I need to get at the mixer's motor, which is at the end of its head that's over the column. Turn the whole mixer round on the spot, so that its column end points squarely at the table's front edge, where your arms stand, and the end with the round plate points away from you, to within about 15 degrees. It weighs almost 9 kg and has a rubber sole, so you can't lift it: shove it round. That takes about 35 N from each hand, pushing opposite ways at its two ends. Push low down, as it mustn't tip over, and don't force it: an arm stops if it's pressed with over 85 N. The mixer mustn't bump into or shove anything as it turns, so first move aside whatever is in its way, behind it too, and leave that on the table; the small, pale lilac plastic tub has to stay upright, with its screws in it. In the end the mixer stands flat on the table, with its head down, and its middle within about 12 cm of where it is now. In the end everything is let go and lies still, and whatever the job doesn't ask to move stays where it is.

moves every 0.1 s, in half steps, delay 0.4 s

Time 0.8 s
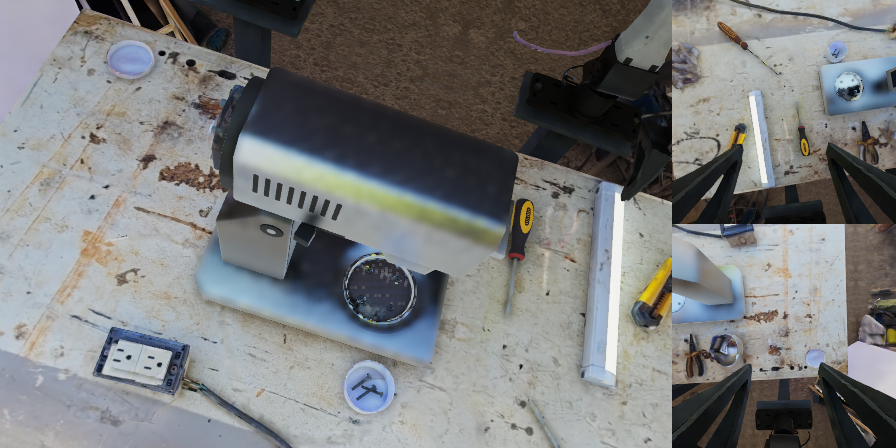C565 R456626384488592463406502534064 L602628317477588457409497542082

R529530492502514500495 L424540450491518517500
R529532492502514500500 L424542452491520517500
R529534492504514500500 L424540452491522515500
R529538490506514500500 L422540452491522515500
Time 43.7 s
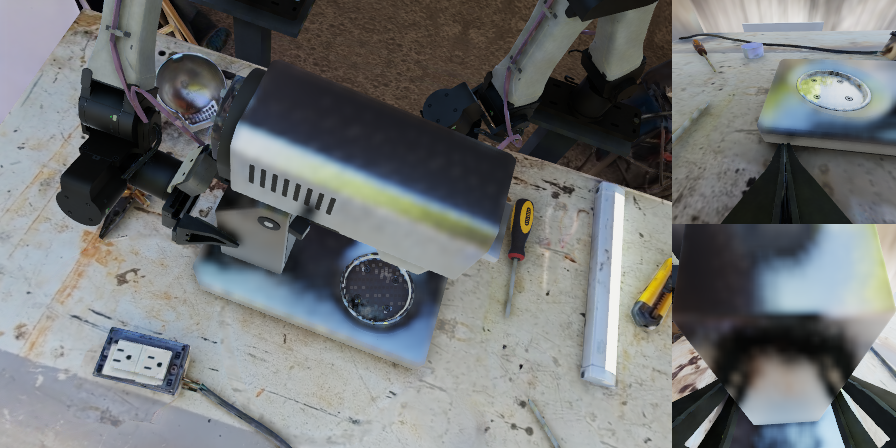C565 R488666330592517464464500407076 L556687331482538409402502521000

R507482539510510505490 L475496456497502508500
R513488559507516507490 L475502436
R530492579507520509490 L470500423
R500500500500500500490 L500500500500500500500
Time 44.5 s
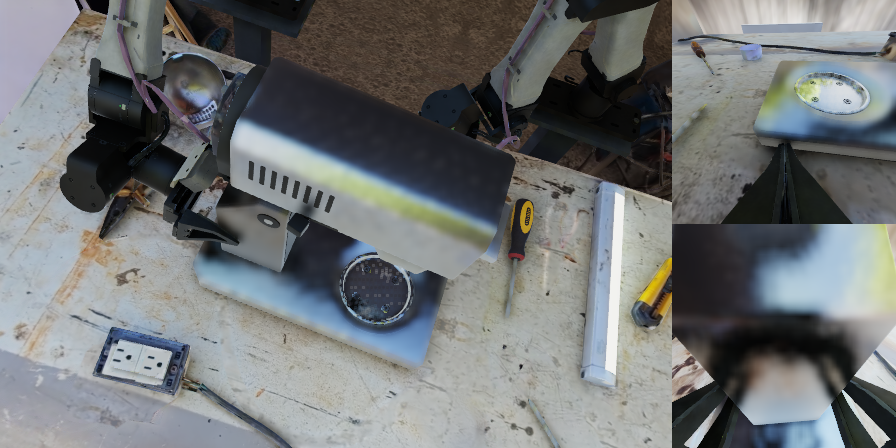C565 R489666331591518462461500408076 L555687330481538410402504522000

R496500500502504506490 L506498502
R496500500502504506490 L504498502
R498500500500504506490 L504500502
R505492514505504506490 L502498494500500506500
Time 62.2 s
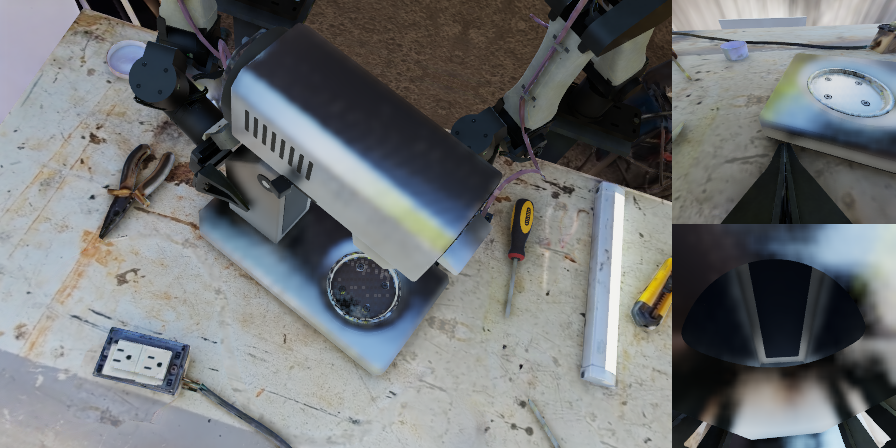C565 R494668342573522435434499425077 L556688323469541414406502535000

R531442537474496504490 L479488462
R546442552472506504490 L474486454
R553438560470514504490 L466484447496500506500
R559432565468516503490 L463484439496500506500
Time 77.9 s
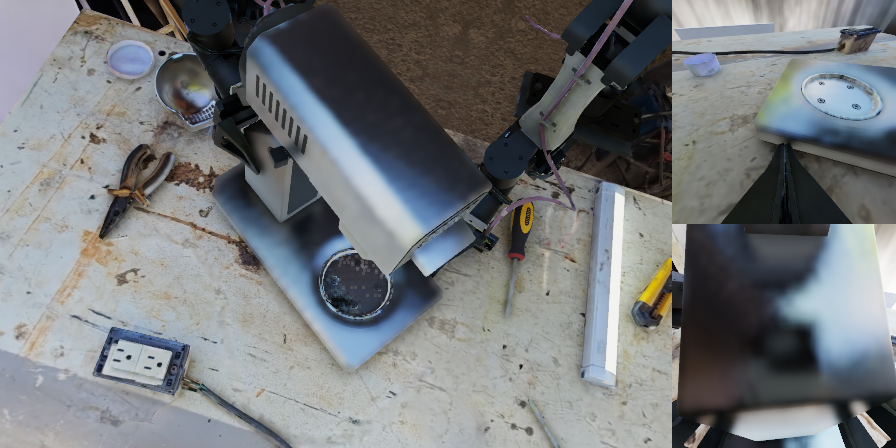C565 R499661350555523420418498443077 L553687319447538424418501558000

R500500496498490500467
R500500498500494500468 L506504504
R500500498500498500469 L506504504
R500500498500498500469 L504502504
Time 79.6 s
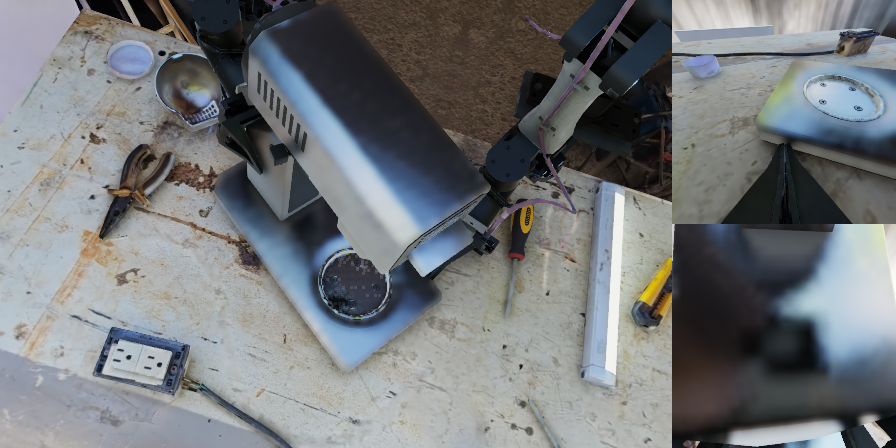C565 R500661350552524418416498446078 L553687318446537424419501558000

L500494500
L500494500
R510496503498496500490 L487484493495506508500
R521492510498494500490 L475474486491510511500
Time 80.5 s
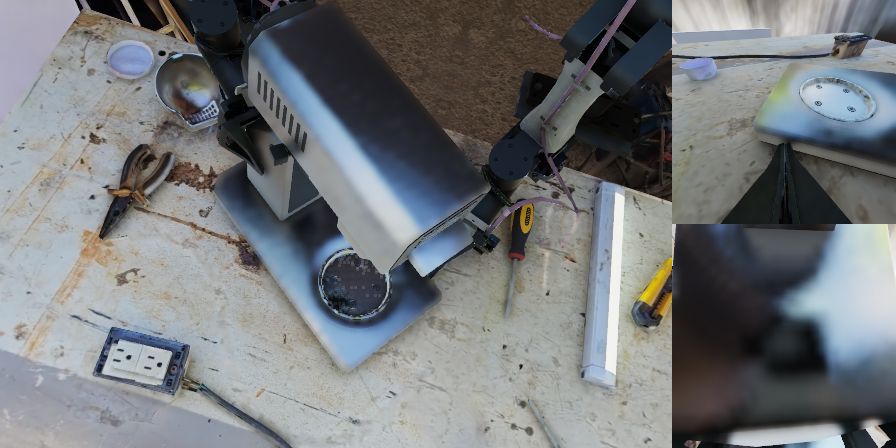C565 R500661350554523419417499444077 L553686318443535426420500561000

R593478562492498495490 L431462436487502513500
R500500500500500500490 L500500500500500500500
R500500500 L500500500
L502496502
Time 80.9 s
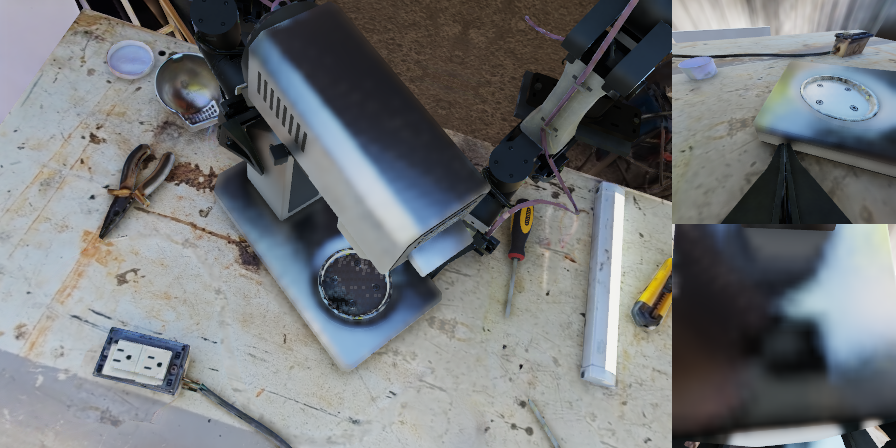C565 R500661350552524418416498446077 L553687318444537426420500560000

L498492498
L500494500
hold
hold
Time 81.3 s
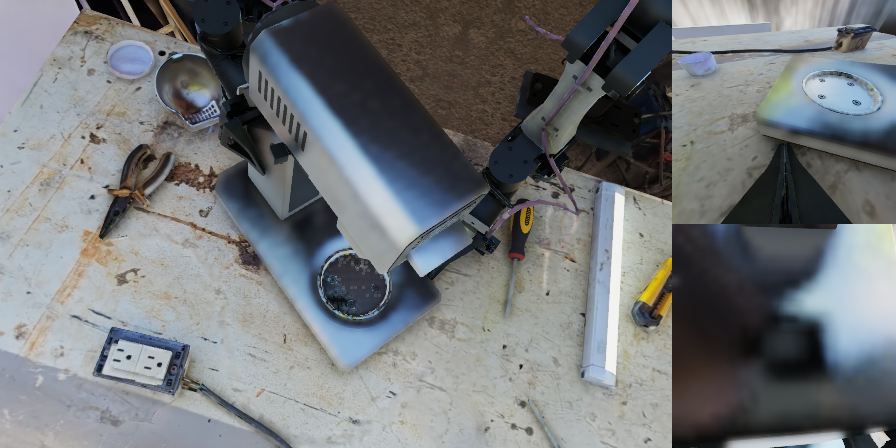C565 R500661350554523419417499445077 L554688318445538426420501560000

hold
hold
R504486500494502500490 L487488489494504505500
R510470503490500501490 L472474478489508511500
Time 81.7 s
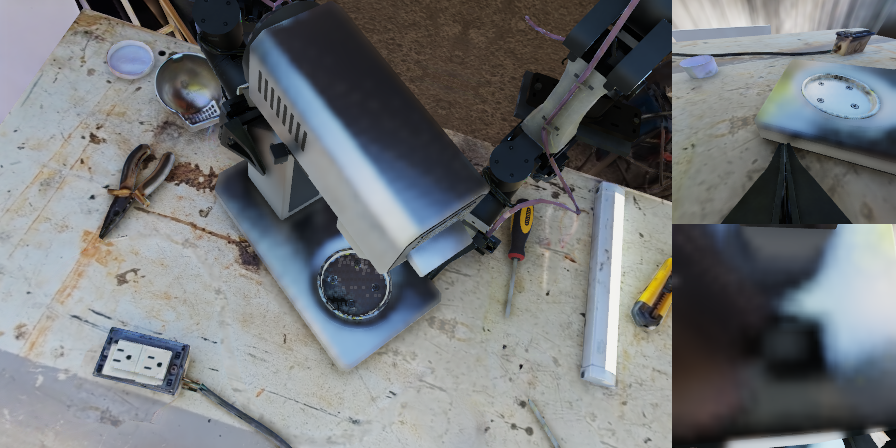C565 R500661350554523419417499445077 L554687318444537426420501560000

R516458503484500499490 L467466467487506513500
R520444506478498498490 L465464461487502513500
R520432506472498498490 L460454453485500517500
R523420508468498497490 L454446444482500519500
R539410519464512493490 L447446438482500519500
R552400532461524489490 L439446433482500519500
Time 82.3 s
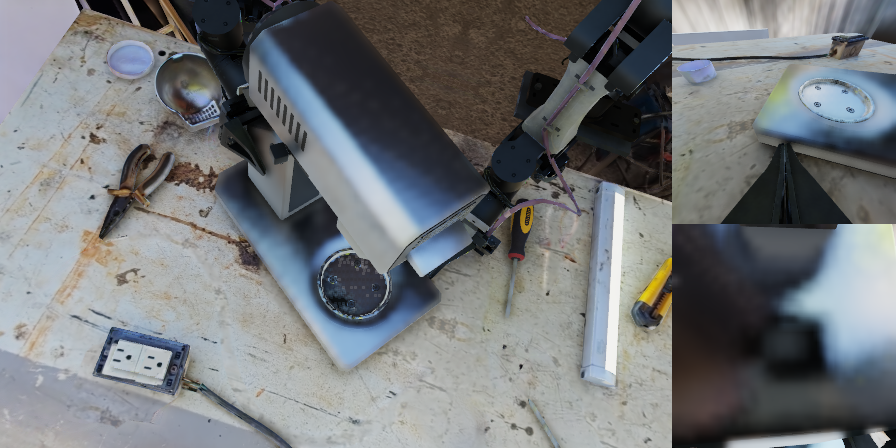C565 R500661350554523419417499445077 L553686318442536426421500562000

R500500500500500500490 L500500500500500500500
R500500500500500500468 L500500500500500500500
R500500496498494500468 L507494513
R498500496498496500468 L507496513
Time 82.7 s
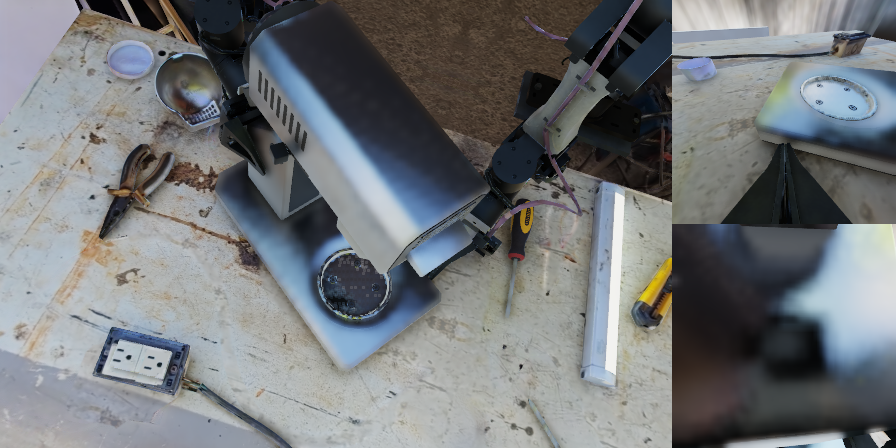C565 R501661350550523416414498449078 L553686317443536426421500561000

R498500496 L504496506
R498500496 L498494500
R498500496 L496496500
R498500496
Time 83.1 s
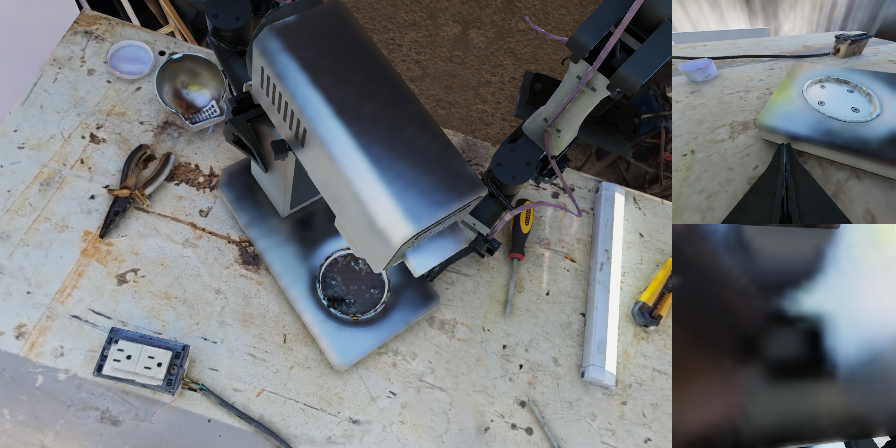C565 R502661350550523417414498448077 L554686318443536426421500561000

R498500496
R498500496
R506484498494502502490 L485494489496506504500
R516468501488504501490 L472490480491512507500
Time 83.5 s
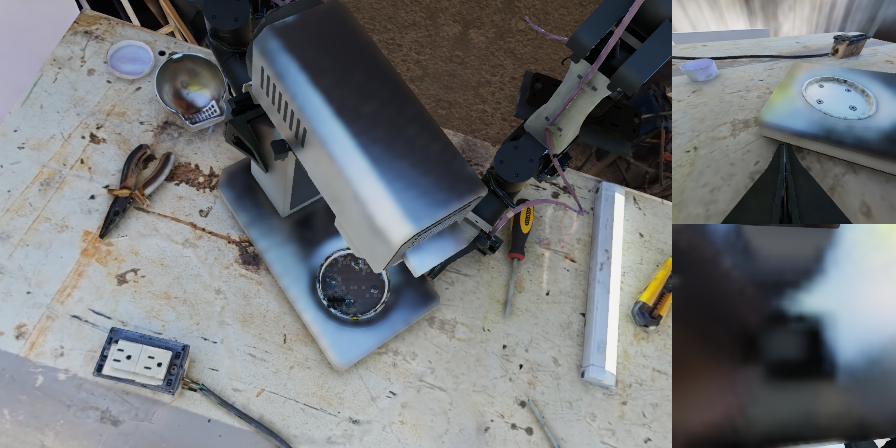C565 R502661350551523417415499448077 L554686318443536426421500561000

R520454504482502499490 L462482471489512509500
R520440504476502498490 L467484467489508507500
R524428506472502498490 L461478461489504509500
R527414508466500495490 L456470452485504513500
R543406519463514491490 L448470448487502513500
R556396531461528487490 L442472443487502511500
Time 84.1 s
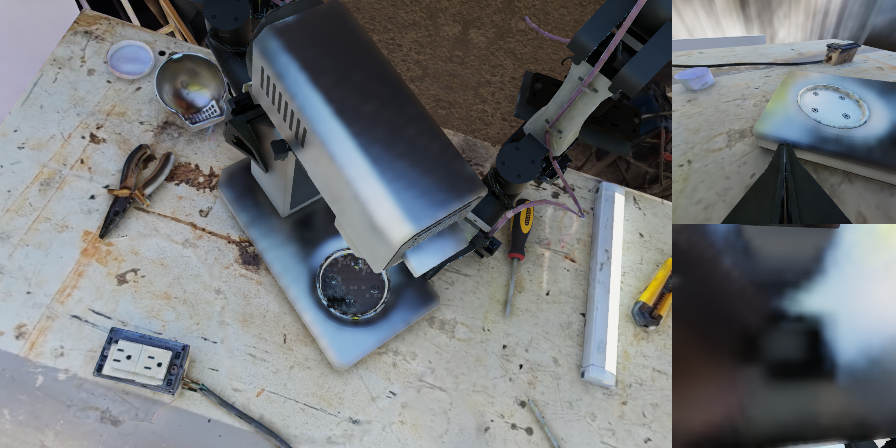C565 R502661350551523417415499448077 L552684317439533428423499564000

R500500500500500500490 L500500500500500500500
R500500500500500500467 L500500500500500500500
R495502492498492500466 L493492491
R496500496498502500468 L506506504
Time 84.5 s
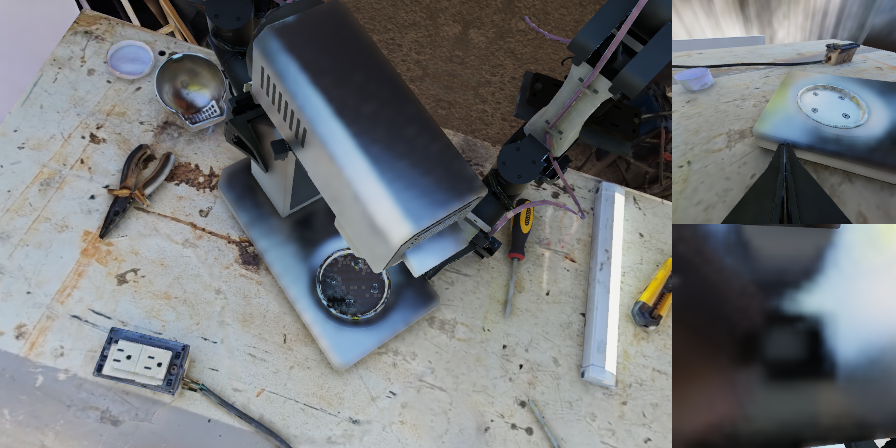C565 R502661350545523414412498453079 L553684319439533428423500564000

R496500496498502500469 L504508504
R496500496498502500469 L504506502
R496500496 L502506502
R496500496 L502504502
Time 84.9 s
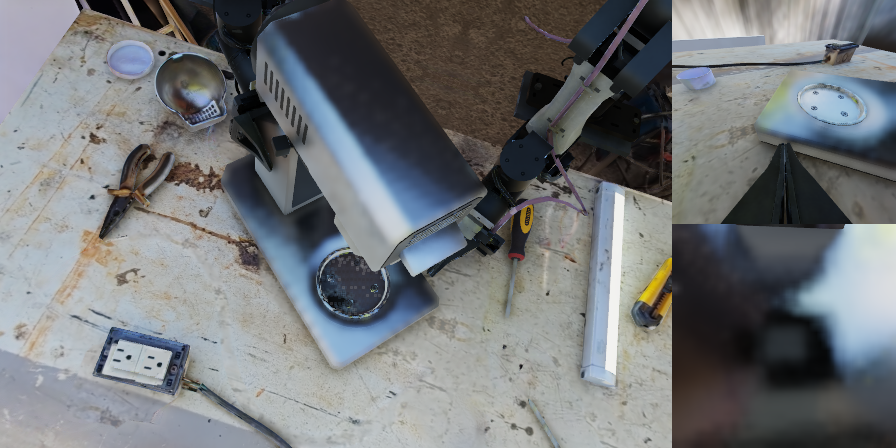C565 R503661351547523415413499451077 L553684318439532428423500564000

R496500496 L502506502
R496500496 L502506502
R496500496 L502504502
R496500496 L502504500
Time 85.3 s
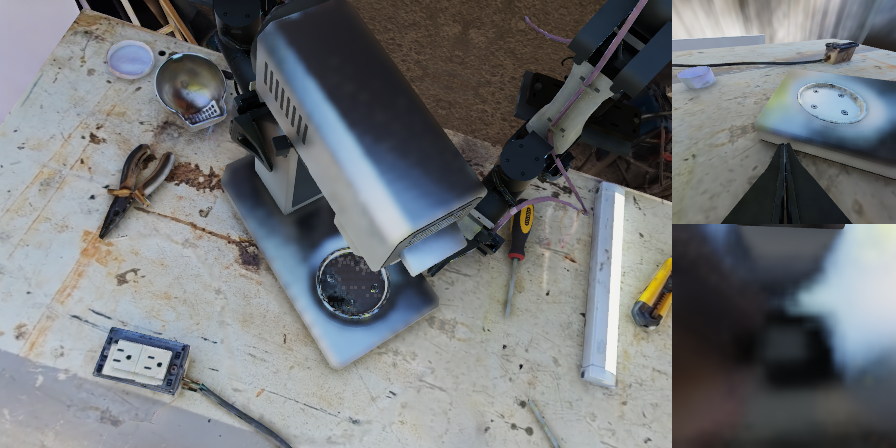C565 R503661351548522415413499451077 L553684318439533428423500564000

R498500498500506500490 L508520503504504496500
R500500500500508500490 L512536503507510493500
R500500500500508500490 L504532496505508492500
R498500500500508500490 L491528489505506492500
R502484500494508500490 L475510482500504498500
R508468501490506499490 L468498473496504502500
R514454501484506499490 L470496472496502502500
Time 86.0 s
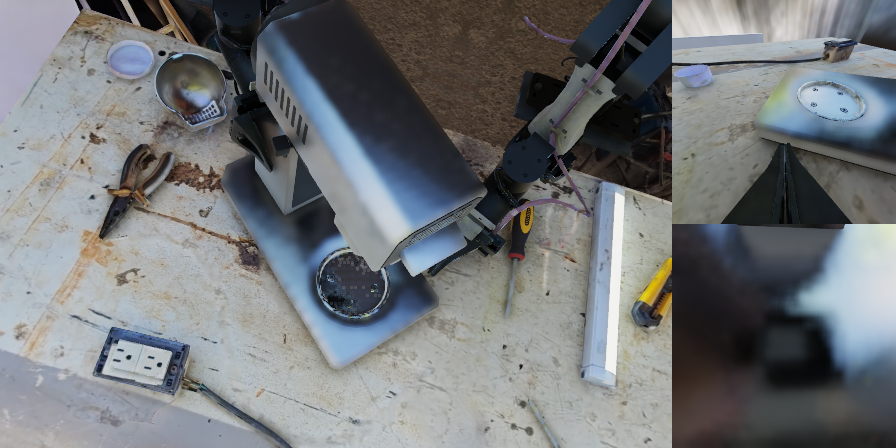C565 R503661351548522415413499451077 L554685318438534429425499566000

R520440504478504496490 L467492467494502504500
R524426506472504496490 L459484461492502505500
R528412506468502493490 L452476452489502509500
R543406517465516489490 L444476447489502509500
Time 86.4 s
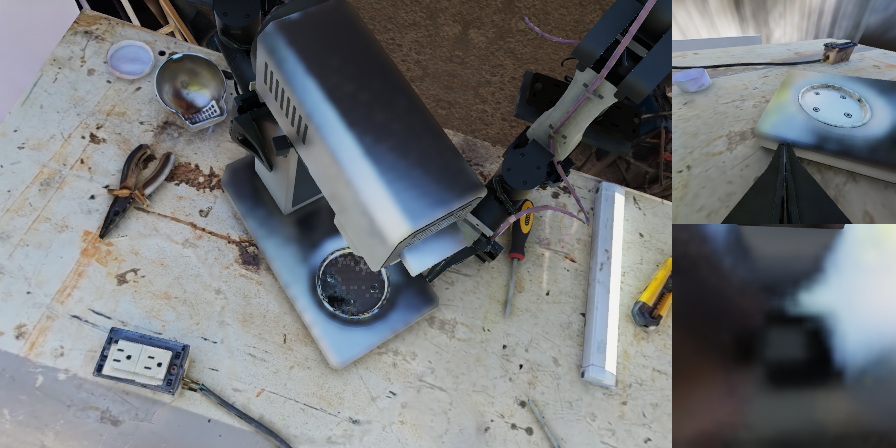C565 R503661351548522415413499451077 L552684316437533430425500567000

R556398529463530483490 L438478443489502507500
R558398533463534481490 L433478438491502507500
R500500500500500500490 L500500500500500500500
R500500500 L500500500
R500498494498488500467 L489484487
R498498494498492500469 L482474478491500507500
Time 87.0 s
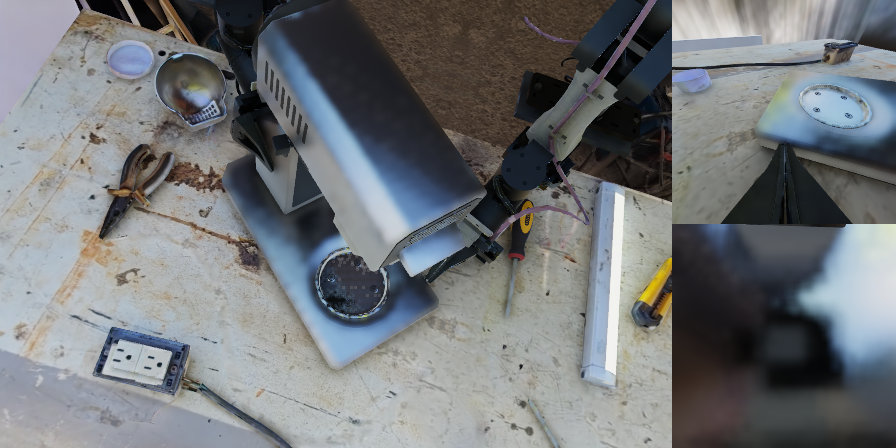C565 R504661350546522414412499453077 L552684316437533429425500566000

R498498494498494500469 L496492494
R498498494500496500469 L500496498
R498498494 L500496498
R498498494 L500496498
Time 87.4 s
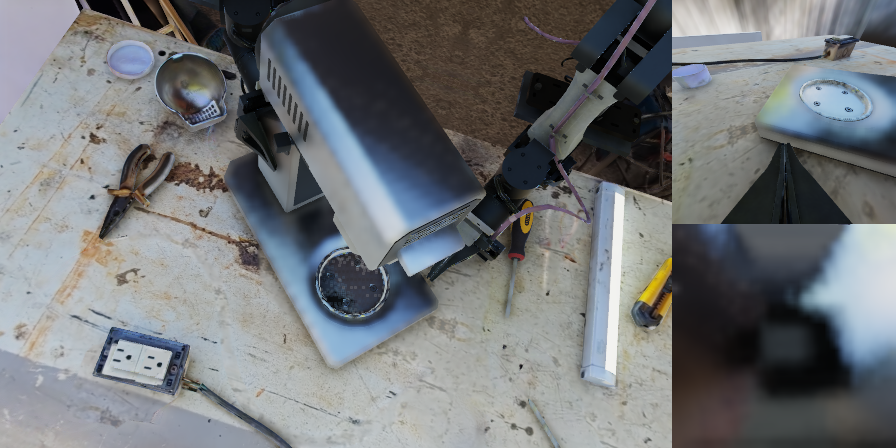C565 R505661351546522414412499453076 L553685317437533430425500567000

R500498496500500500514 L495504494500506500500
R504498498500502500510 L489510489500510498500
R491508513502494500509 L489510489500510498500
R481518533504486500500 L491512491502506496500
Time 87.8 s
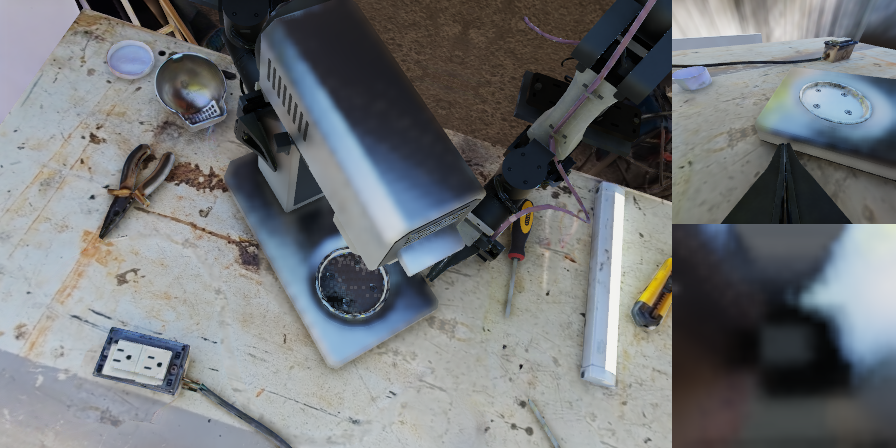C565 R505661351546522414412499453076 L553685317437533430425500567000

R477522538504482502500 L496520500504504494500
R481526543506484502500 L496522502504504494500
R483526535506490504500 L496522500504504494500
R488524527506496504500 L496522502506502495500
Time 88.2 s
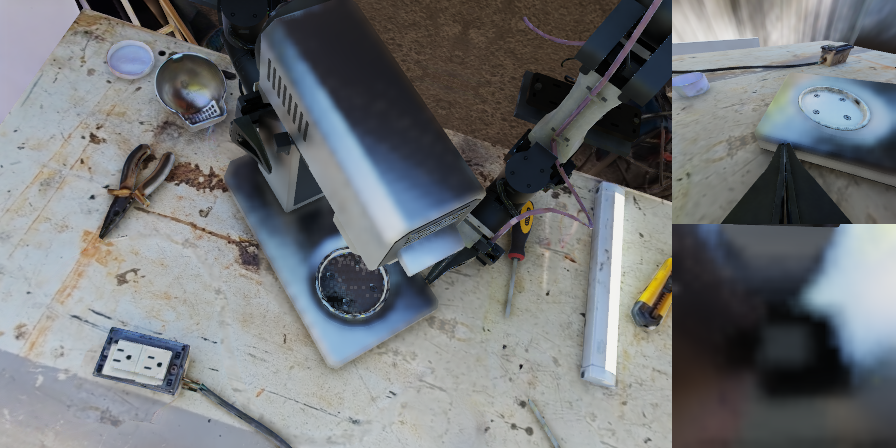C565 R504661350546522414412500452087 L552683315435531431427500569000

R490522521504500504460 L496520502506502496500
R490522519504502504460 L496520500506502496500
R491504517498504504468 L485508489502502500500
R499488518490502503468 L474498480498502502500
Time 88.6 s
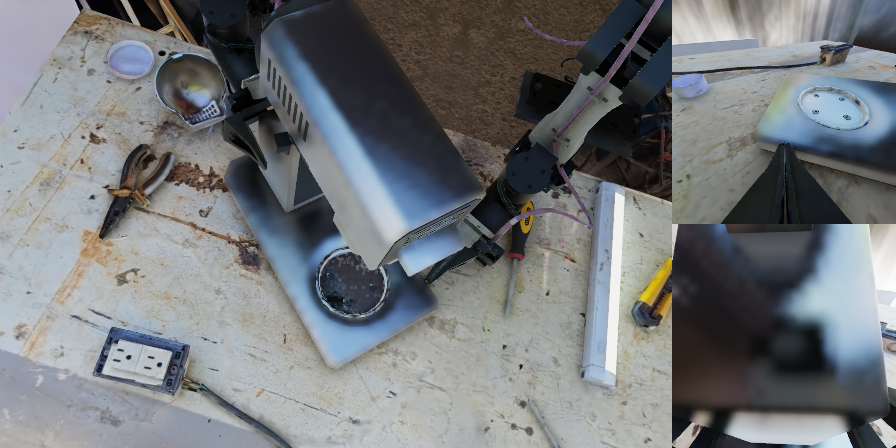C565 R502661353554521418416501445087 L552683315434531431428501569000

R508470521482498503468 L462486469496502506500
R516454523474496502490 L453476458491502509500
R527448532474506498490 L450476454491502507500
R539444543472518494490 L446476451491500507500
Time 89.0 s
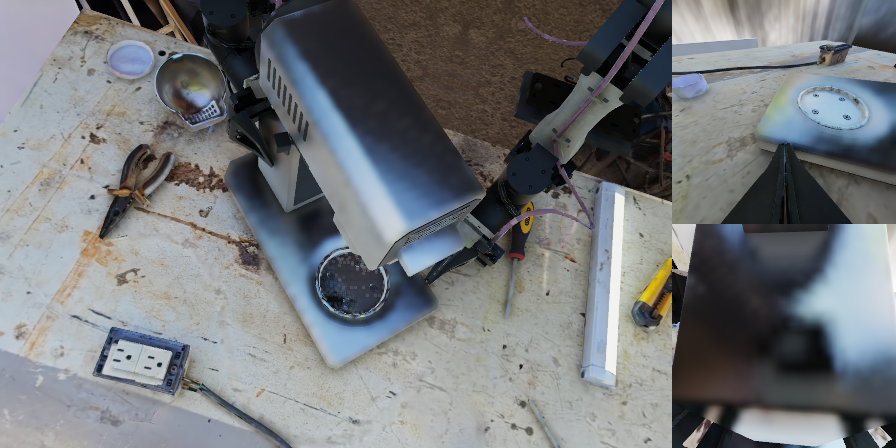C565 R503661354556521420418501443078 L552683315434531432428501569000

R546440552473528492490 L442476449491500507500
R555436561473528488490 L438478445491500507500
R500500500500500500468 L500500500500500500500
R500500500500500500468 L500500500500500500500
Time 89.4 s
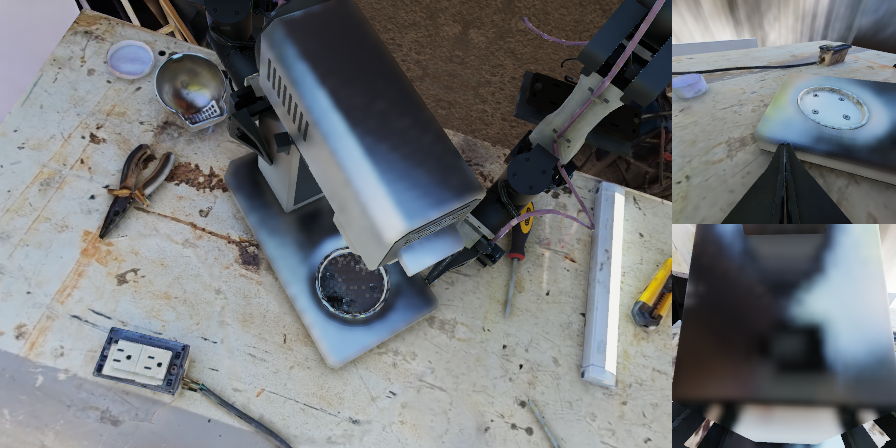C565 R503661354551520416415500448076 L552683315434531432428500570000

R498500502500506500469 L507500509
L507500509
R500500502500508500490 L515514513502502498500
R500500504500510500490 L525526518504504494500
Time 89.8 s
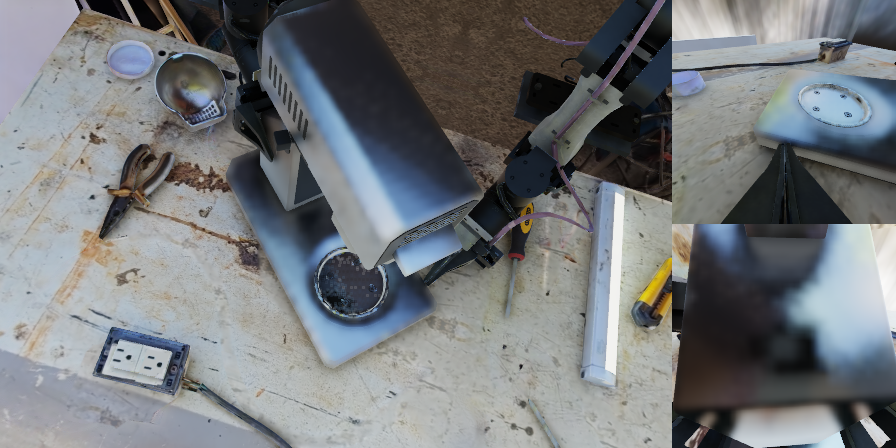C565 R503661354544519412411499455076 L551684315434533433429500570000

R498500502500510500490 L515520509504502494500
R496500502500510500490 L500510498
R504486504500508502490 L481488486496500504500
R513470507500508502490 L470476476491502507500
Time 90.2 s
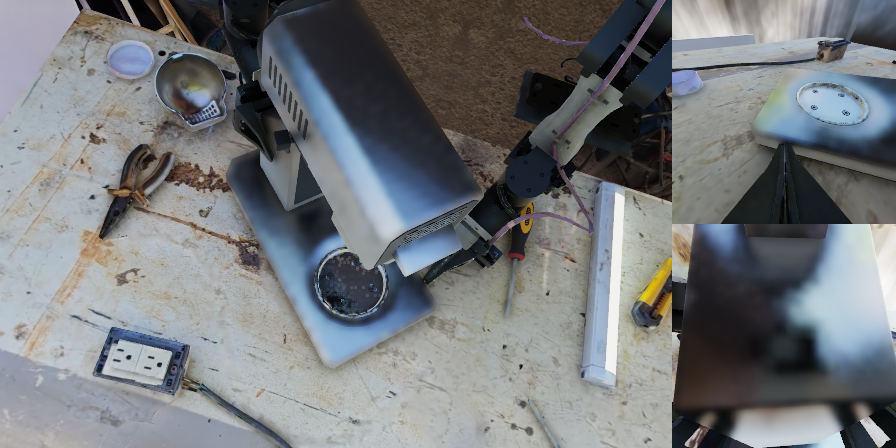C565 R503661354544519412411499455076 L552686316433534434430500571000

R519456510494506500490 L466470473489500509500
R500500500500500500490 L500500500500500500500
R500500500500500500490 L500500500
L506500504
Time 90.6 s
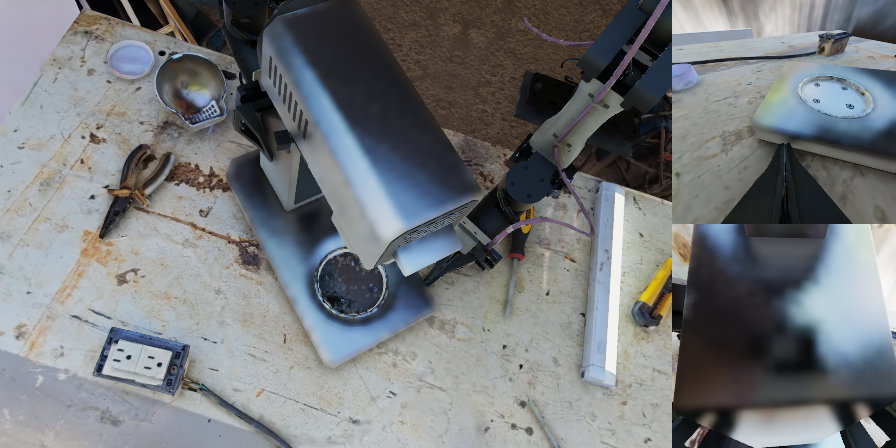C565 R503661354544520412411499455076 L552687315433536435430500572000

R506498500 L503500508
R506498500 L504500506
R506498500 L504498506
R506498500 L504498504
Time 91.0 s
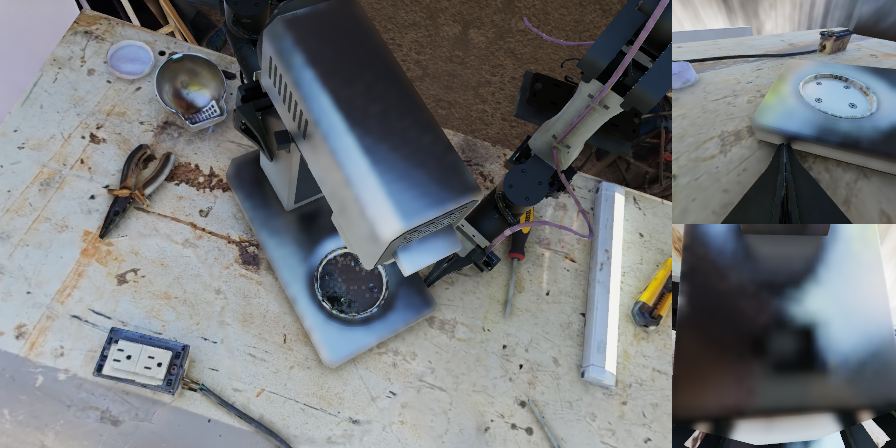C565 R503661354543522413410499455077 L552687315433537435430500572000

R506498500 L504498504
R514480503494496500490 L490482495494500505500
R522462506490494497490 L477468486489500509500
R528444506482494495490 L468458475485500513500
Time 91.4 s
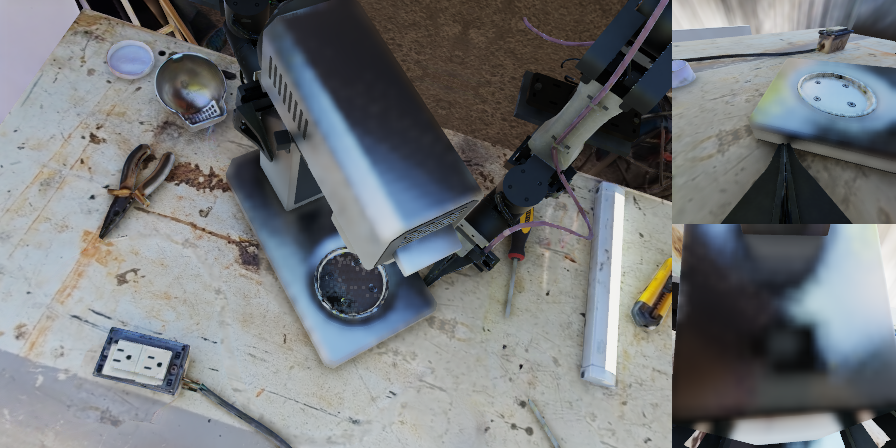C565 R503661354543522413410499455077 L551688315433537436431500572000

R533426509477492492490 L459446467483500515500
R545426520475504488490 L453446464483500515500
R500500500500500500490 L500500500500500500500
R500500500 L500500500
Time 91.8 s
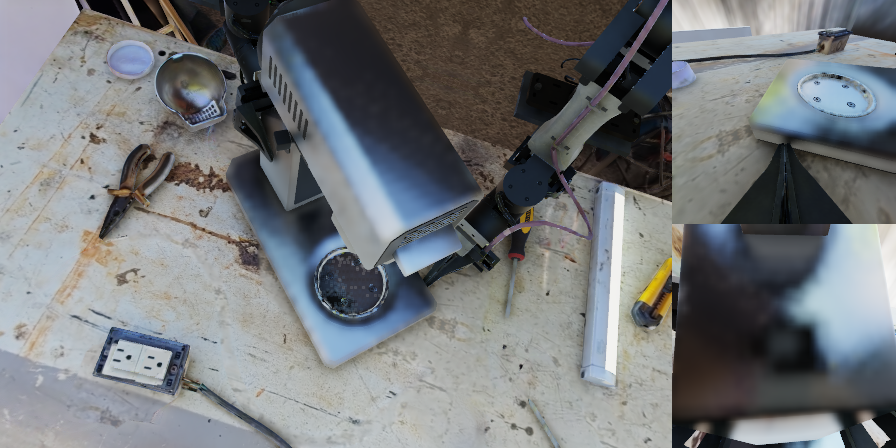C565 R503661354543523413411500455077 L551688315433536436431500572000

R496498496 L508498505
R500498496 L507498507
R500498496 L505498506
L504498504
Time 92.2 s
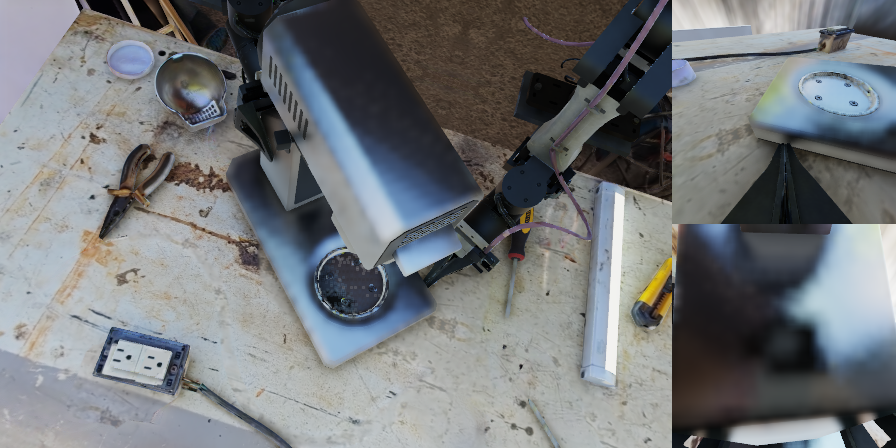C565 R503661354542523412410499457077 L552688315433537435430500572000

hold
R500498498
R508478499494496498490 L491480491496500504500
R518460501486494495490 L478460480489500507500
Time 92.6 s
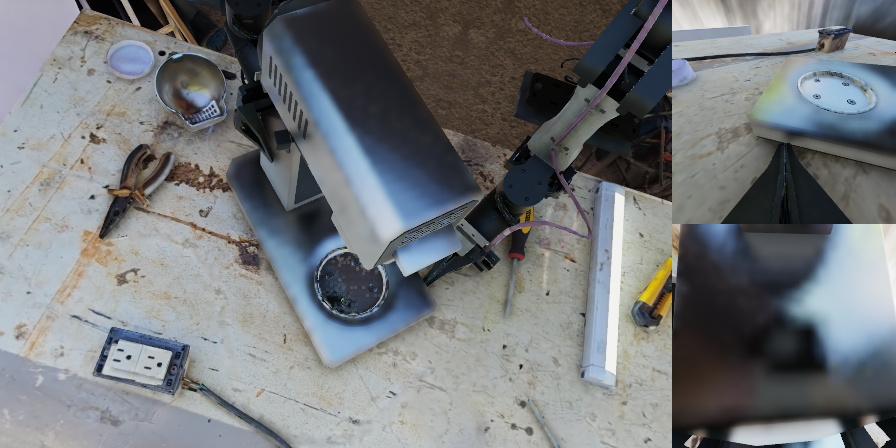C565 R504661354543523413410499456077 L552688316433537436431500572000

R524442504481494492490 L466448469487500511500
R532422507473492490490 L459438463485500513500
R539422515473504486490 L457440460485500513500
R550420524473516482490 L451438458485500513500
R560418533474528480490 L447438456485500515500
R500500500500500500490 L500500500500500500500
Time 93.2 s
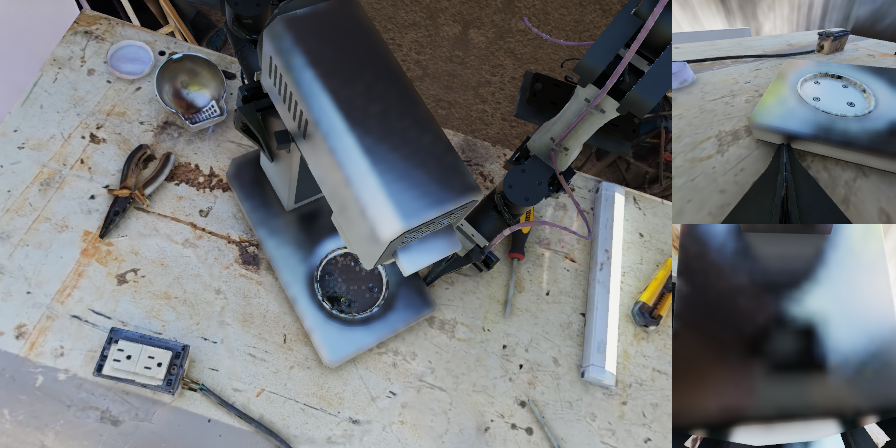C565 R504661354543523413410499456076 L551688315433536436431500572000

R500500500500500500467 L500500500
R493498493498492500466 L509500507
R496498496498500500468 L508498505
R496498496498502500468 L506496504
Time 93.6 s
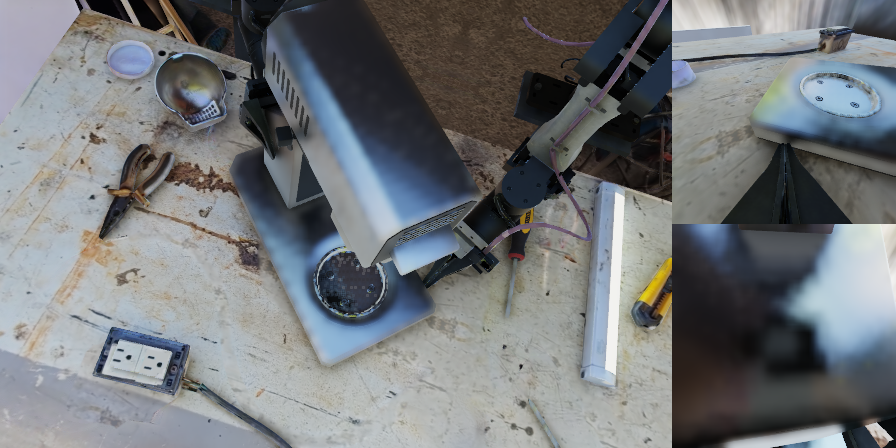C565 R505661354534524409406499465079 L551688315433537435430500572000

R496496496498502500469 L502496500
R496498498 L502496500
R496498496 L502496498
R504494504498506498490 L491482489496504504500
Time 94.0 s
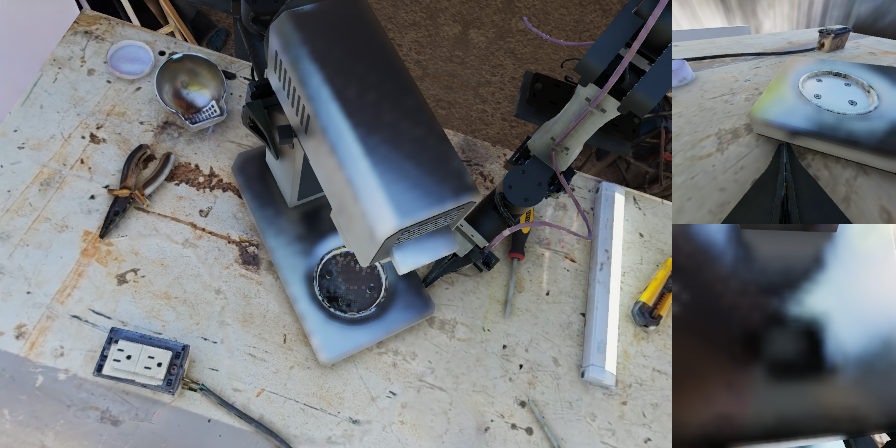C565 R506661354538523410408499461077 L552688316433537436431500572000

R511490511498508498490 L482468480491508507500
R515486515496508496490 L472460474489508509500
R515482519495508494490 L466454469487506509500
R518478526493508493490 L460450469487504511500
R520472530491506491490 L453438464483506513500
R537470539489520489490 L443438459483504515500
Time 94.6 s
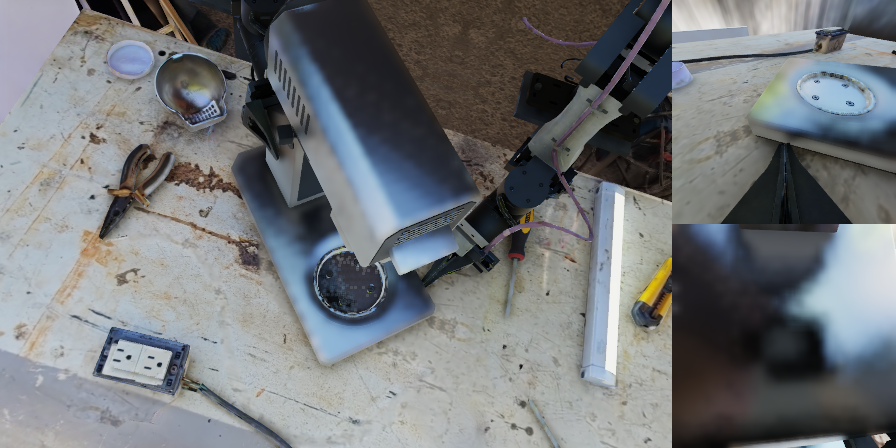C565 R506661354538523410408499461077 L551688315431536437433500574000

R552468548489532487490 L433436457483504515500
R500500500500500500490 L500500500500500500500
R500500500500500500469 L500500500
R496500500500504500469
